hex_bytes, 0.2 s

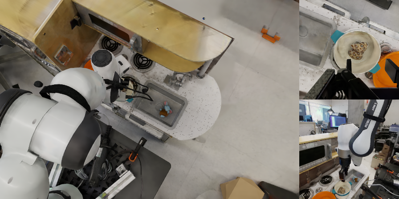R -156 1120 317, 0 100 -1, -99 0 11, 59. Camera 1300, 0 97 22, 100 0 0

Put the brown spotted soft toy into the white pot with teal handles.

8027F87FC800800800527
